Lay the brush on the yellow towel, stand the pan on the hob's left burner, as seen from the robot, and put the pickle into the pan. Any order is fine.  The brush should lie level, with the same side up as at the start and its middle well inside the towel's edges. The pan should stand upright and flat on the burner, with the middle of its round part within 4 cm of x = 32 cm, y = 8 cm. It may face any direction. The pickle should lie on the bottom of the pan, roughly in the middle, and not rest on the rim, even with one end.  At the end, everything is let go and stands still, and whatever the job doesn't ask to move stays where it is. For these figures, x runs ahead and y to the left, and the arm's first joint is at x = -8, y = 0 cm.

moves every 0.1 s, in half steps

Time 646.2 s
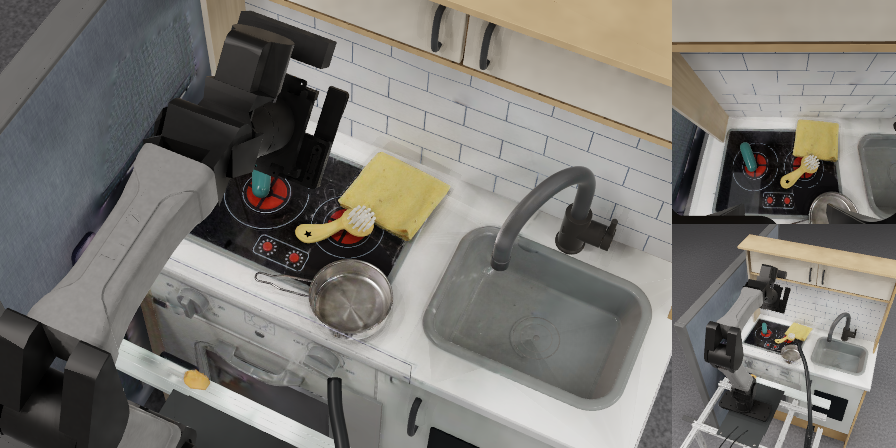C558 R490755437529569566591502458075

R502514504502510500500
R503528506502518498500
R507556509504534498491
R507582509504548498491
R511598513506562495490
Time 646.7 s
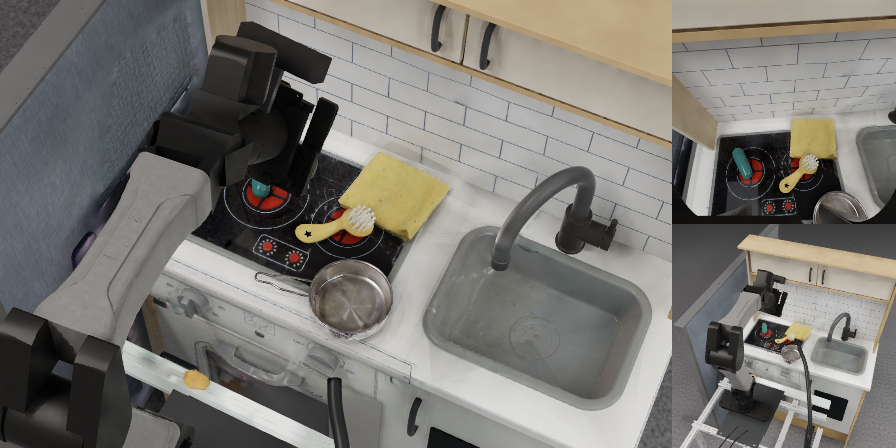C558 R490762438539568562585501447062

R520598516509570491500
R526598521511576489489
R530600521513580489500
R532600517513580487488
R529598513512580485500
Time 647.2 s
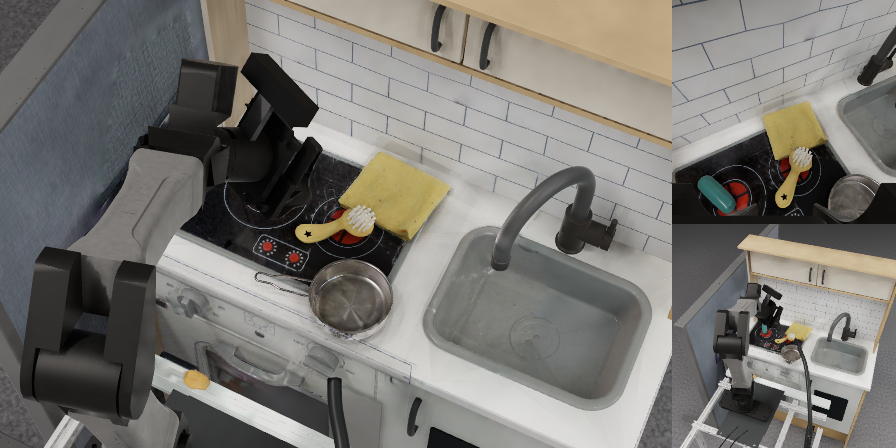C558 R492781443564564542557498418045

R527590507510576485490
R523582504510570485500
R518558502510556485494
R515538505511546487500
R512518499507530489500
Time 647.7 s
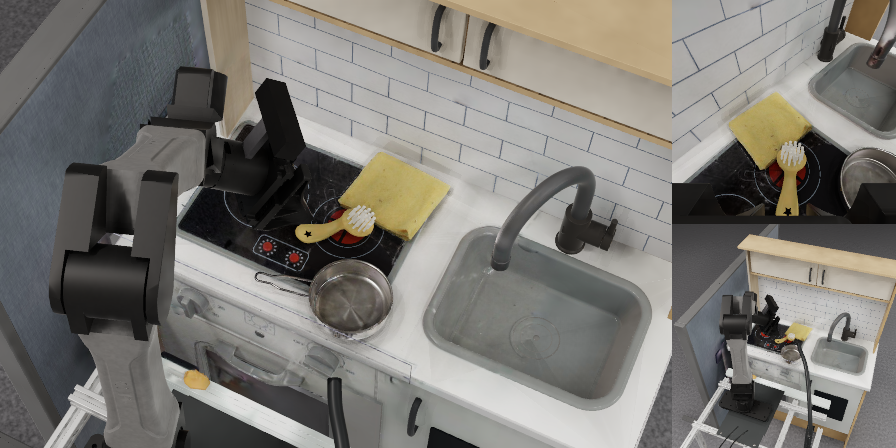C558 R494795445580557520525499403038

R507510493503520494500
R505508485498510496500
R501508486496506496500
R499510488494504497500
R499510488494504497500
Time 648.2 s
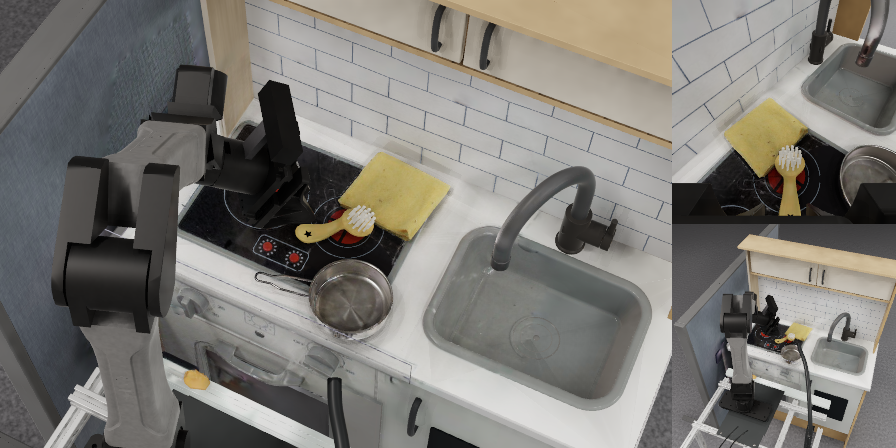C558 R495795445582555517519501402038

R499510490494502499500
R499508492
R500504496
hold
hold
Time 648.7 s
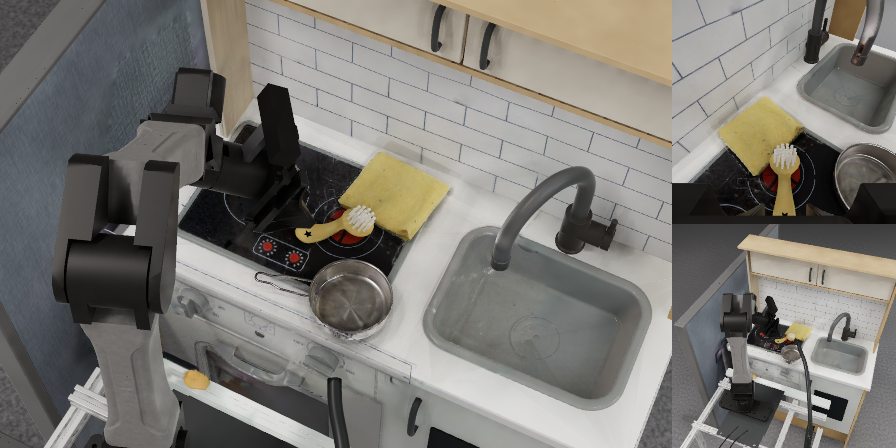C558 R495796444582555515518499402038

hold
R510510503
R521516506
R533528509
R537534508
R539536506500496502500
R526532503
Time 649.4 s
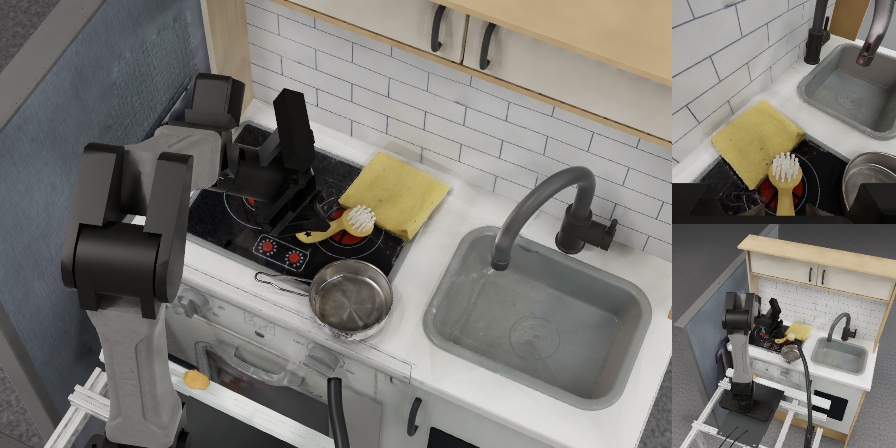C558 R500800445583554513517498402038

R515530507500494504500
R509528507502494504500
R506532503502496504500
R506532497
R508532497
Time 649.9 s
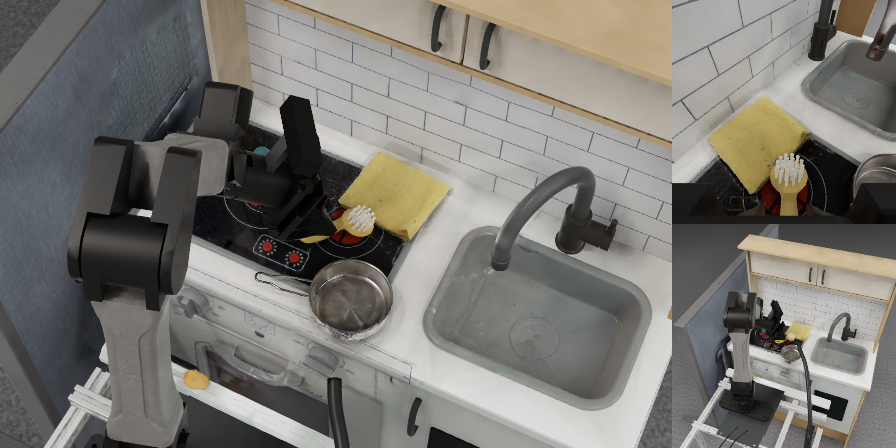C558 R502804446583554515519498402038

R508530497
R508528497
R506522497
R504516496
R502512496
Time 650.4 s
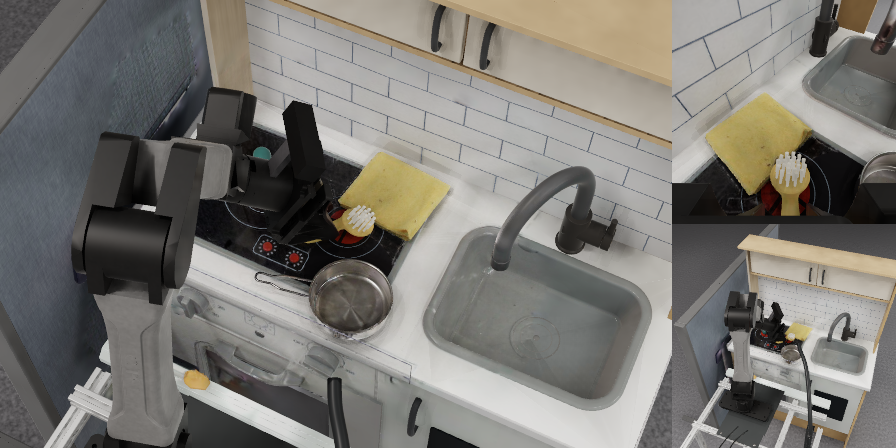C558 R502806446583554515519499402038

R502512496
R501512494
R501510494
R502506498
hold
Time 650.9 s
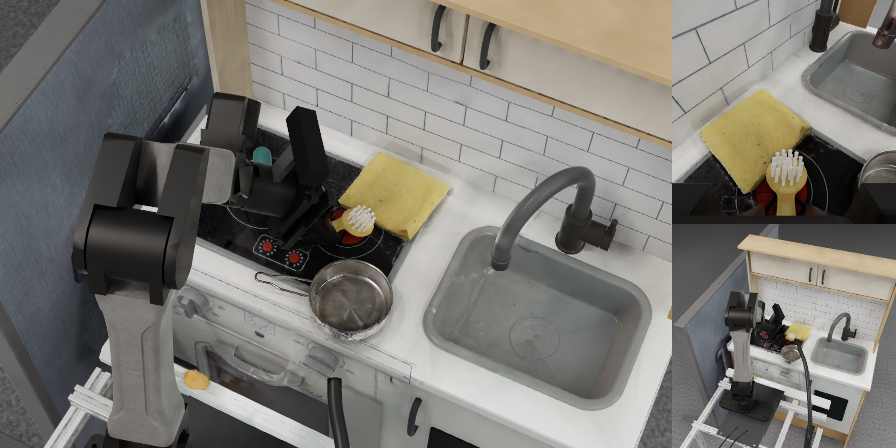C558 R503808445582555515519499402038

hold
hold
hold
hold
R500498498498500500462
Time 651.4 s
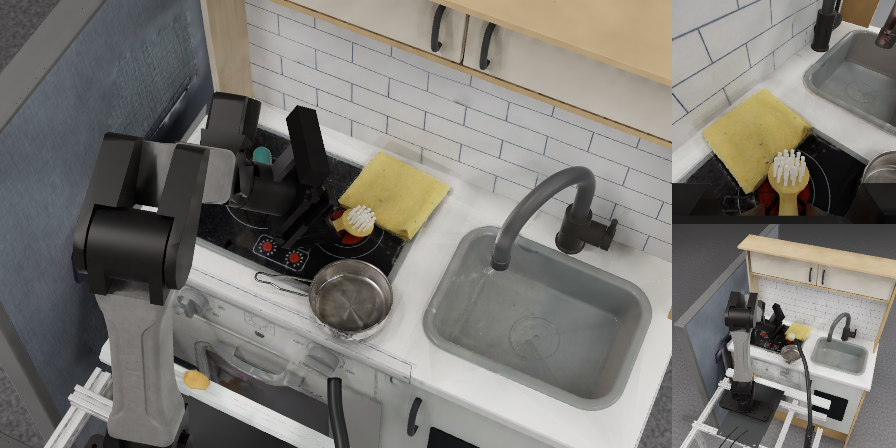C558 R502808446582555516520499402031

R500498498500500500462
R500500498500500500476
R500500498500500500484
R500500498498500500484
R500500498498500500484
R500472500500496500490
R500444502500494500490
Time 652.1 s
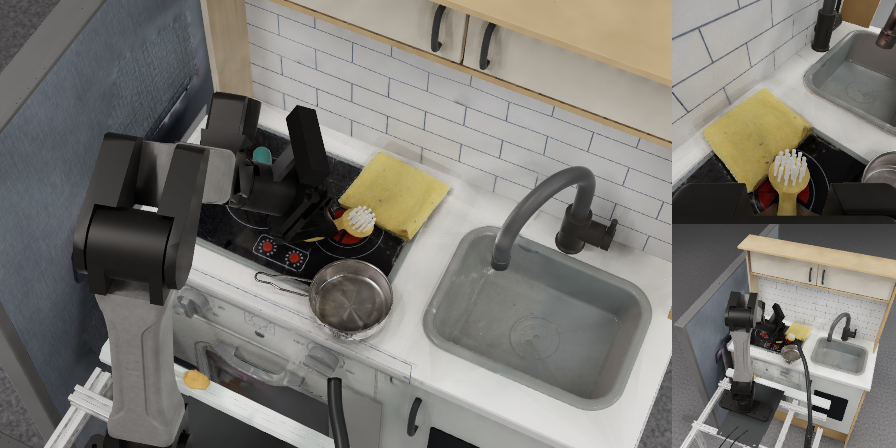C558 R502808445581556516521498402016

R532434521500480500490
R563428544502466498490
R587444563504460498490
R593460581508454497490
R569470583510456497490
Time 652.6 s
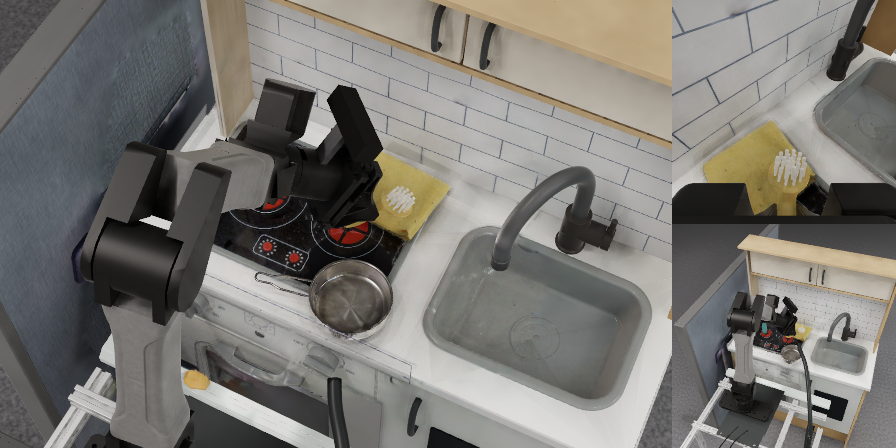C558 R516801449577558527535497406016

R548484577508462497490
R522492556504472498490
R508490539504482498490
R501486530506488497490
R505482526508494495490
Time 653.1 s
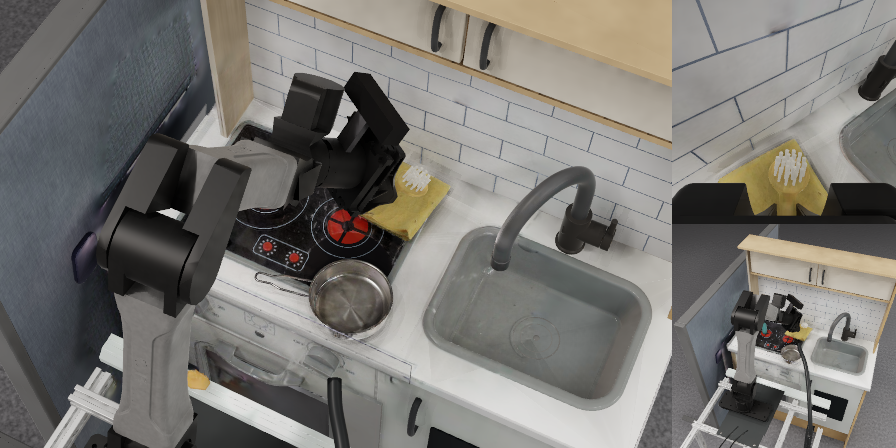C558 R520802455572558537547497412016

R504484522508496497490
R506484519506498497490
R504486516
R503490514
R501496506
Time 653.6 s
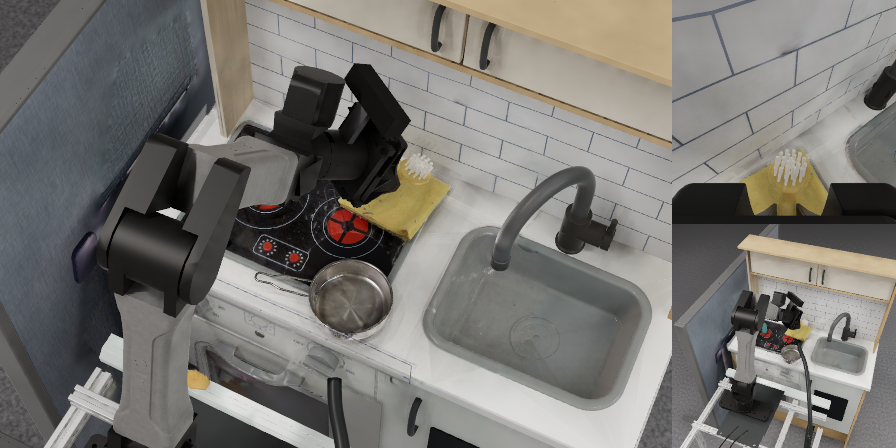C558 R520799457573556539548499412016

R498504500
R498504498
R498504498
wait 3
R500512498
R500522498
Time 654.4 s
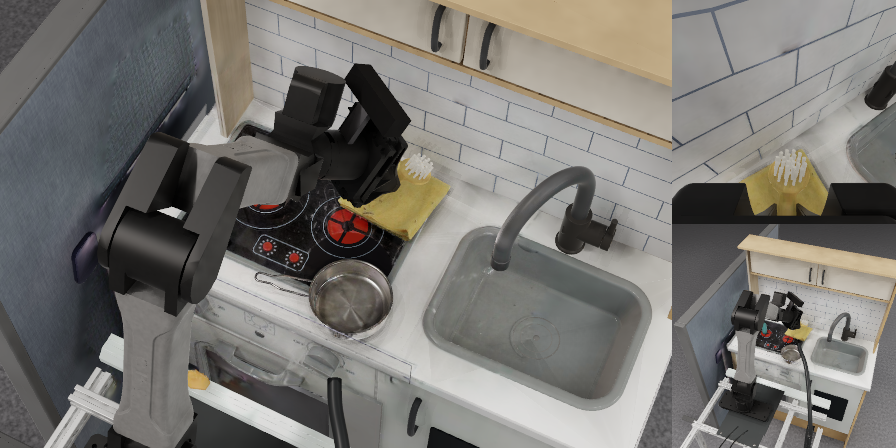C558 R521800457573556539548499412016

R500522498
R500522498
R500520496
R500522496
R497526494
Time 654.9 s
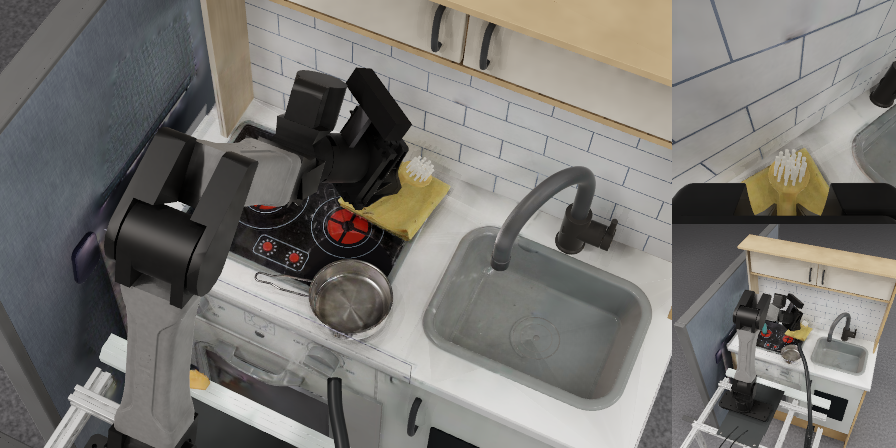C558 R521803458573556540548499412016

R495530490
R495528488
R497522488
R497516490
R497512490
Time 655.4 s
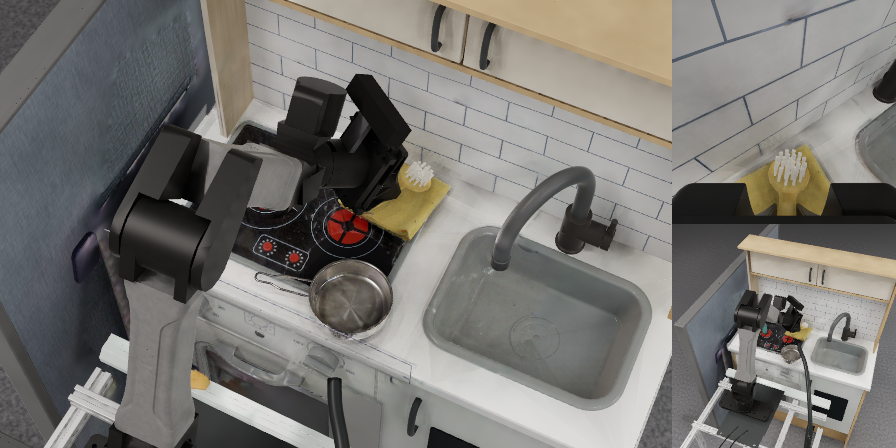C558 R521805458573556540548499412016

R495512490
R495512488
R495514488
R497512488
R497506494
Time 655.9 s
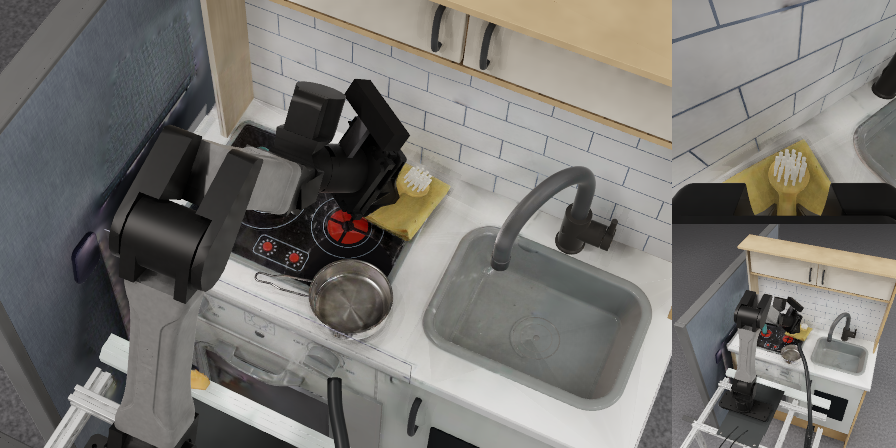C558 R520807457573557539548499412016

hold
hold
hold
R500500500500500500518
R500500500500500500518
R500500500500500500518
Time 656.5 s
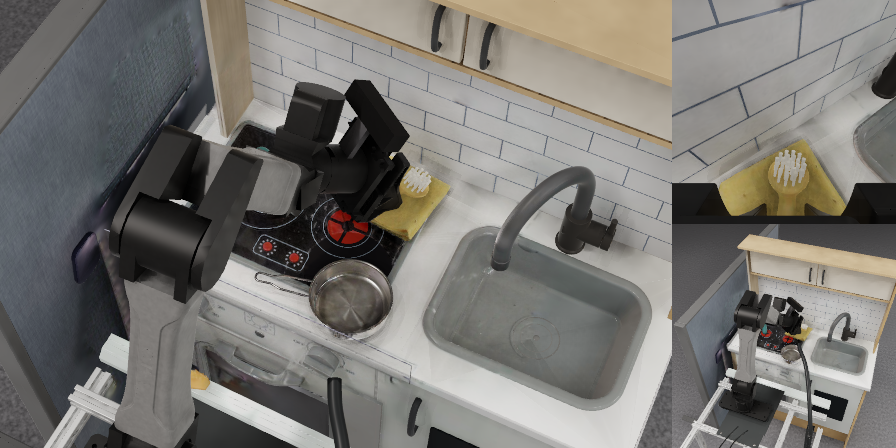C558 R520807457573556539548499412034

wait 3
R489476495500492500500
R481450492498484502500
R459438494496468504500
R444426502499454506500
R427440510497440506500
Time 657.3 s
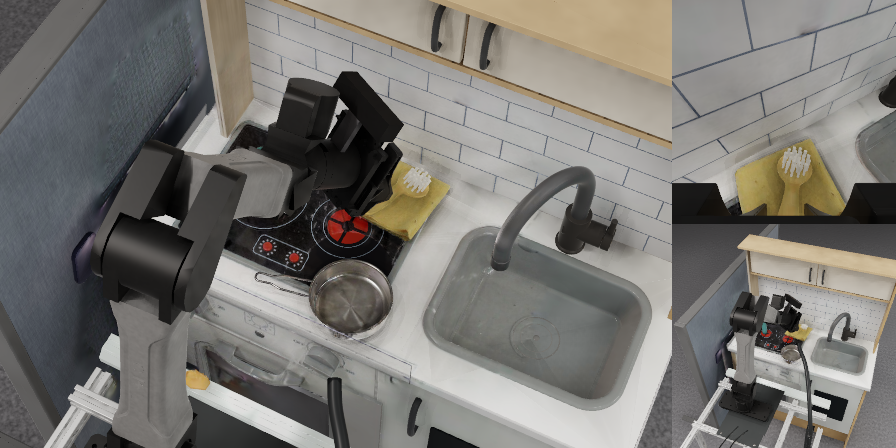C558 R516800457566557548559500419034

R415466511491432509500
R403490512485426510500
R395498515483424510500
R391498515485422508505
R393492517487422507505
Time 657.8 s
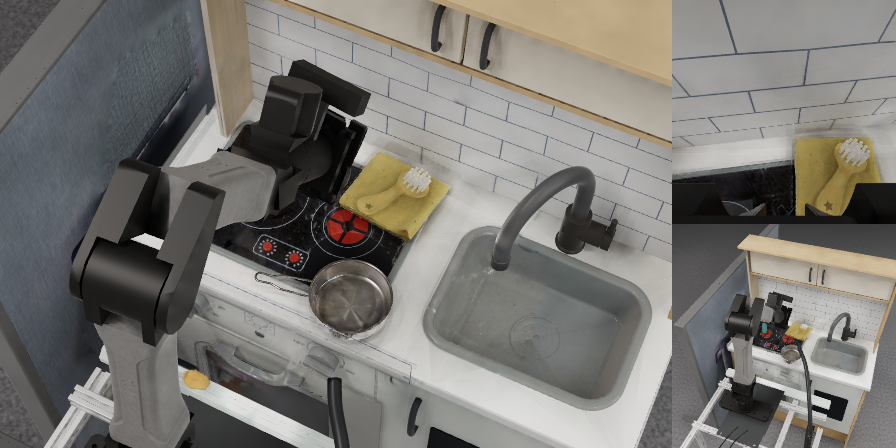C558 R501799460539564566586500449037

R395490515486422505505
R395490515486422505500
R403484518488428503500
R414476521492434503500
R434476521496446500500
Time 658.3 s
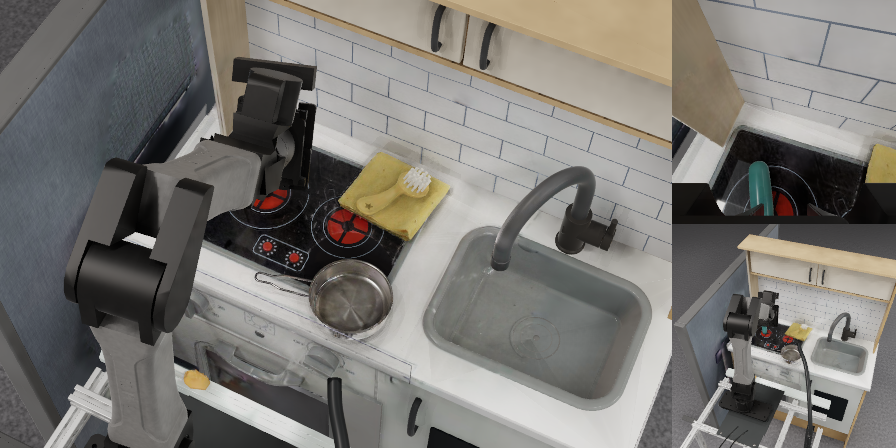C558 R484799463508570571599501488039

R447484514496456500500
R464492506496472500500
R476496502496482500500
R484494504496488500500
R488492503498492500500
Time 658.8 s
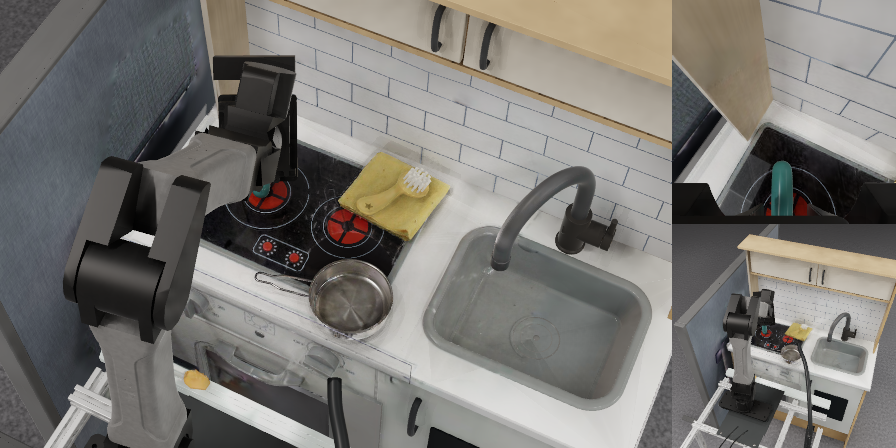C558 R480799464499572570600501501039

R490490505498494500500
R491488507500494500500
R493488507
R496492504
hold
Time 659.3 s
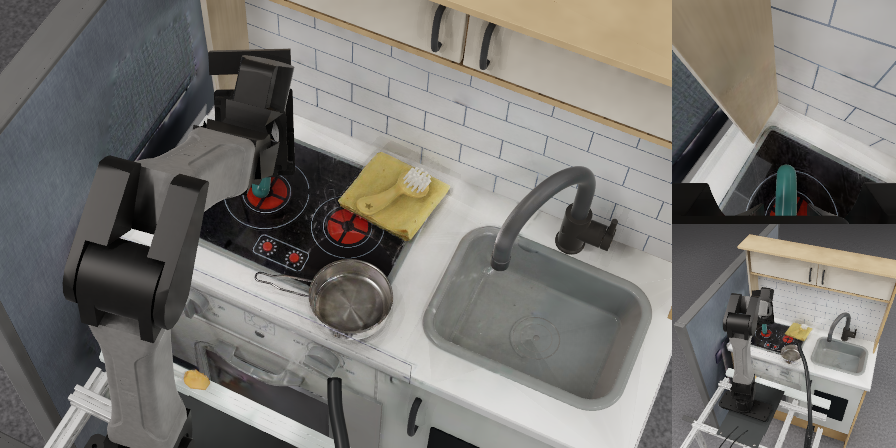C558 R479798465497572570600501504039

hold
hold
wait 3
R501512514502502500500
R502522524502504500500
R503522526
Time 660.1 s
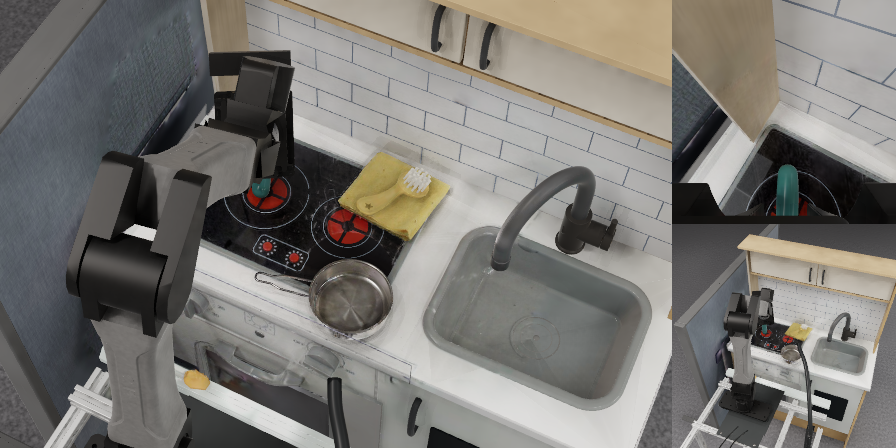C558 R478800465496573568600501505039

R502524522
R506516519506506499500
R508514521508508497500
R508516517506508497500
R505518514504506500500
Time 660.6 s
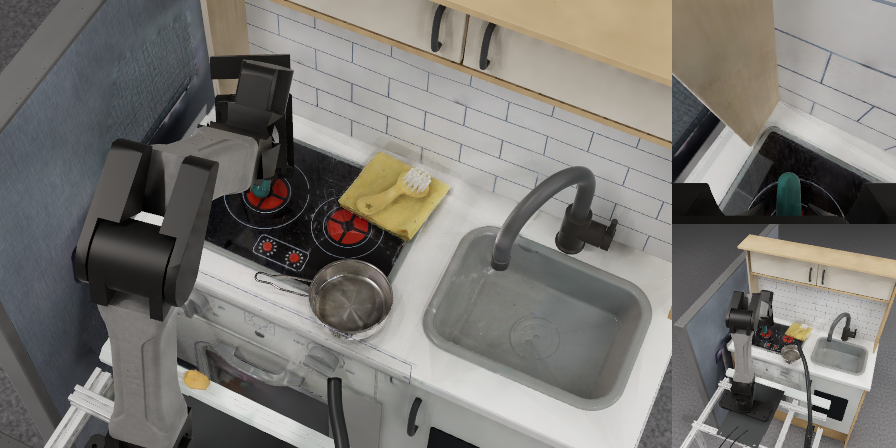C558 R478804467496573568600501505039

R505520512504506500500
R505520510504506500500
R505520508504506500500
R505514506502506500500
R504512502502506500500
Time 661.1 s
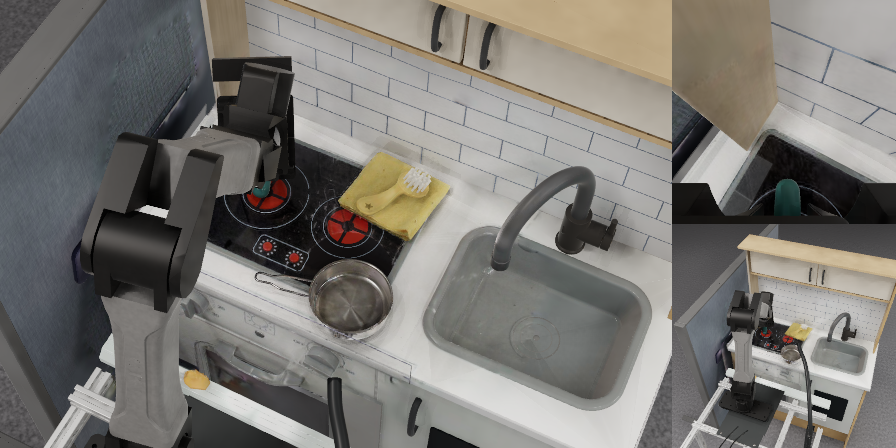C558 R478807469496572569600501504039

R504510500502506500500
R504508500502506500500
R502508500502506500500
R502510498
R502510496
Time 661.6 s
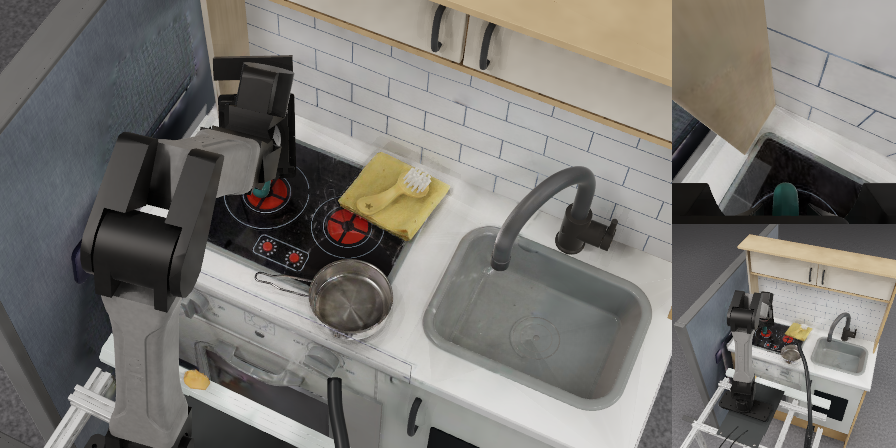C558 R479807470498571570600501503039

R499512494
R499508494
R500504498
hold
hold
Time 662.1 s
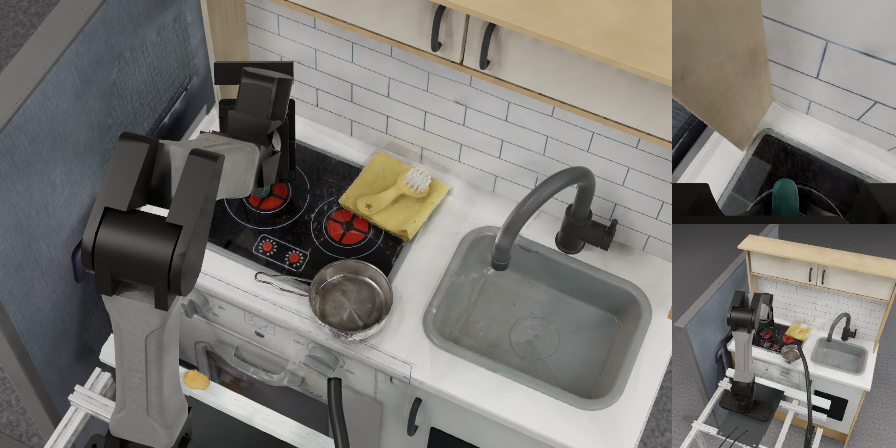C558 R479808469498571570600501501039

hold
hold
R500500498498500500460
R500500498498500500460
R500500500500500500474
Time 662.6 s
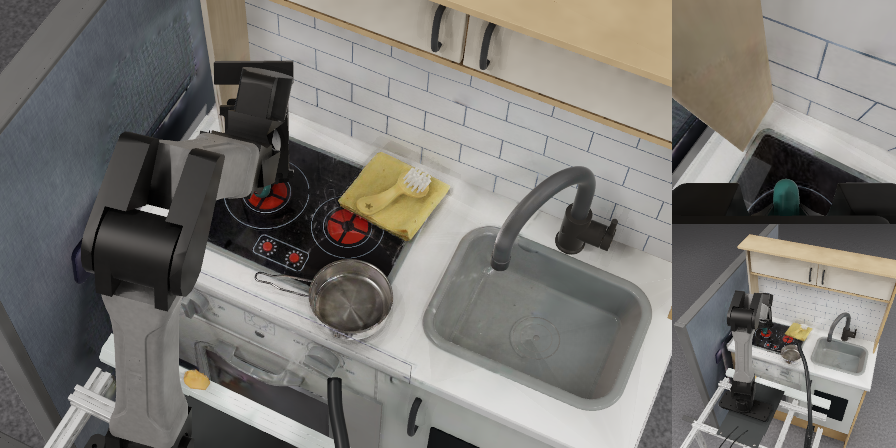C558 R479808469498571570600501501020

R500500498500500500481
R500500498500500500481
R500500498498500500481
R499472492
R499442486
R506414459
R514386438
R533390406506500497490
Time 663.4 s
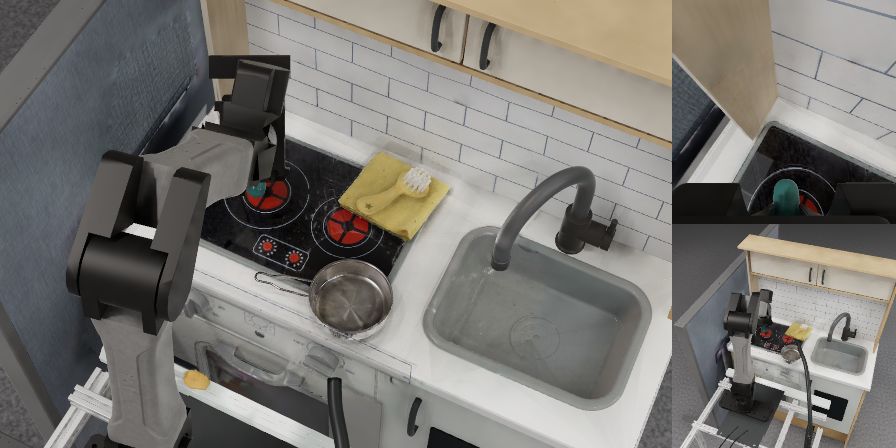C558 R479798463498572569600501501020

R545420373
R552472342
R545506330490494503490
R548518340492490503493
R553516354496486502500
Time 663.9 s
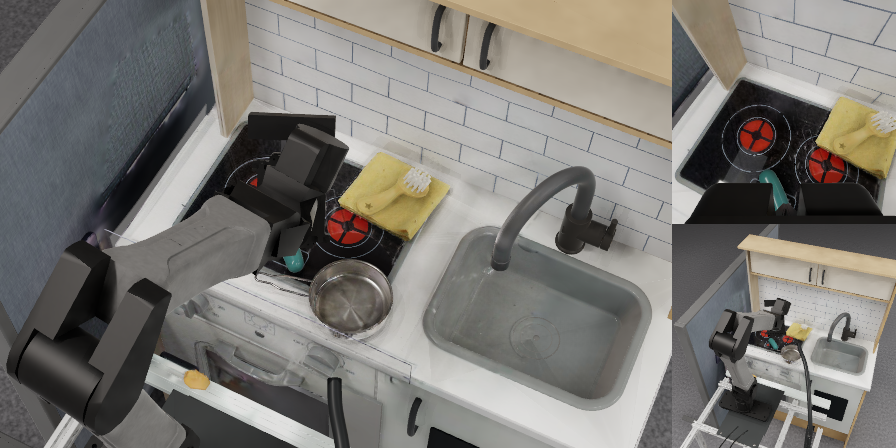C558 R492792434503572569600501495000

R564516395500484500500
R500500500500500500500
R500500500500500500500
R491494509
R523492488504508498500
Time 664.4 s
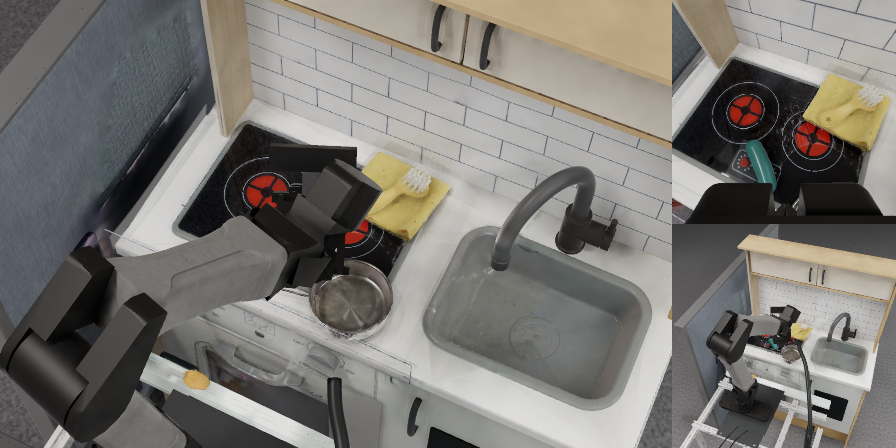C558 R496794427501573568600503495000

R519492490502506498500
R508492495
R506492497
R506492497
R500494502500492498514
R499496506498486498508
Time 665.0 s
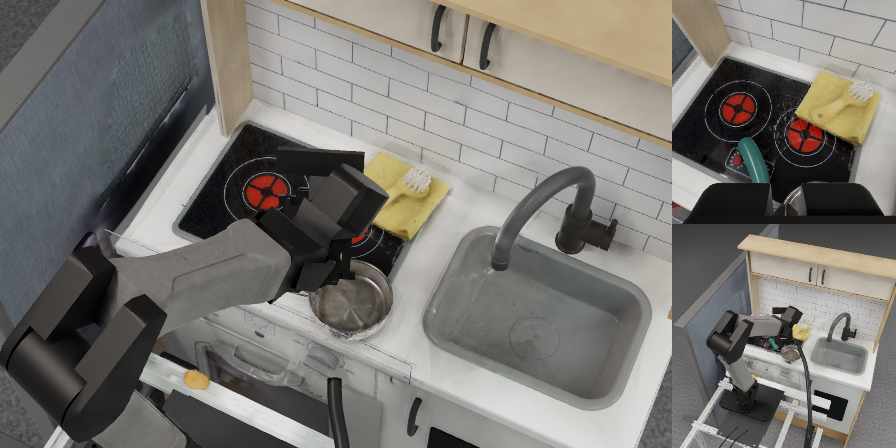C558 R497794427502574568600502495007

R491500513494472497515
R486502522490462497500
R481506526486450497522
R471508529483442496510
R468510525483444496516
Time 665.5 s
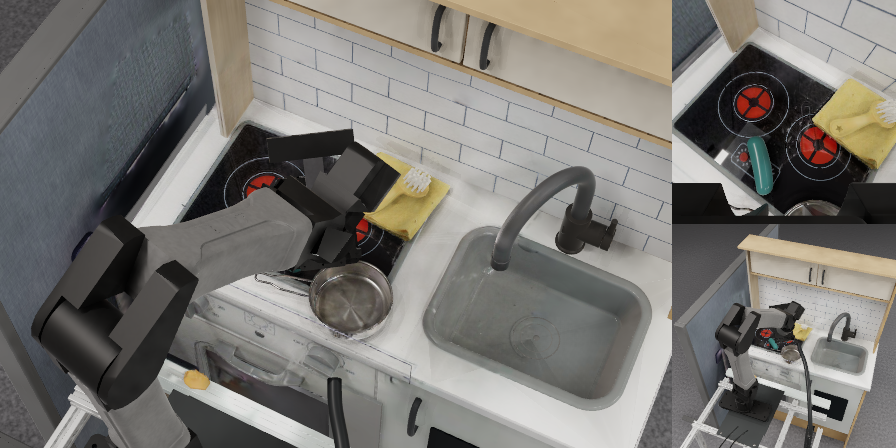C558 R496796431489579560598500518031

R470510519485448495507
R475508511488460497510
R481504508492468499500
R486500505494478501500
R490498505498486500500
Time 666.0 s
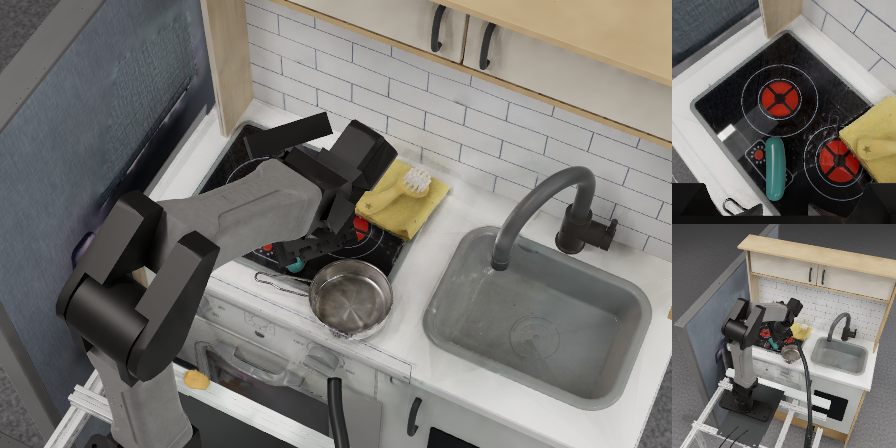C558 R493797432479583551593500537042

R493496507500490500500
R493496507500492502500
R493496507500494502500
R495496509
R497496508
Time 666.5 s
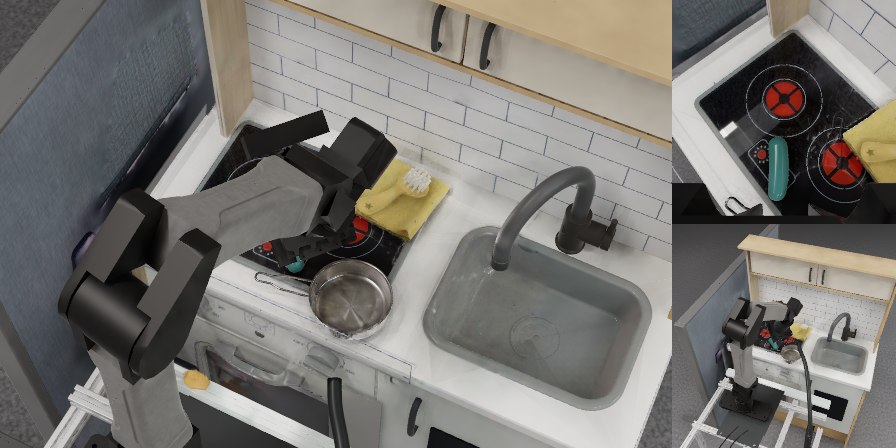C558 R492797432477583550592501540042

R497498506
hold
hold
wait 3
R495506509
R490514515
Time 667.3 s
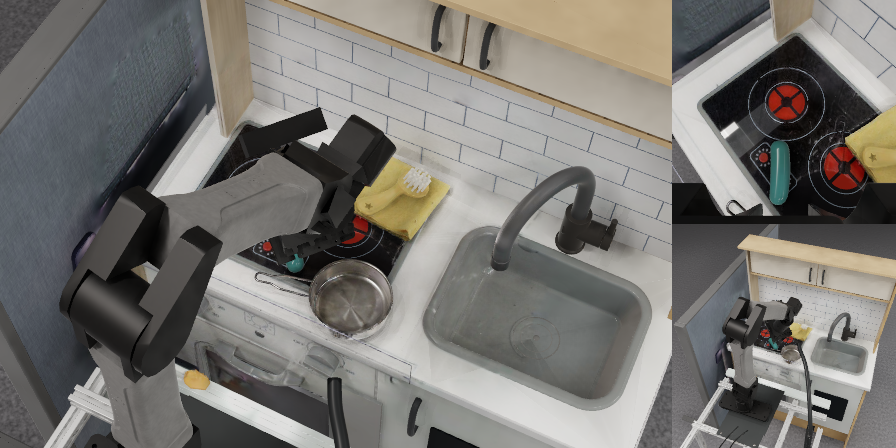C558 R491797433476583550591502542042

R484526524
R485534528
R489538525500504498500
R493534515498506498500
R500534504496508498500
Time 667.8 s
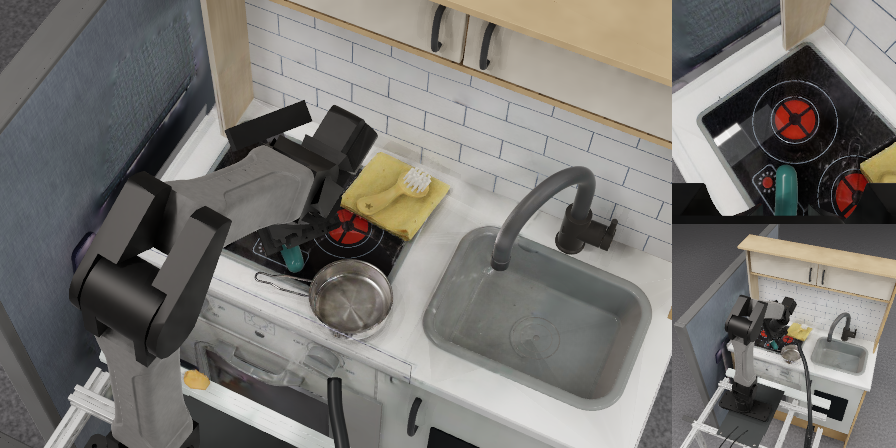C558 R487801439474583550590502544042

R504532500498508498500
R504534496498508498500
R501534494496506498500
R501532494496506498500
R502530496498506496500
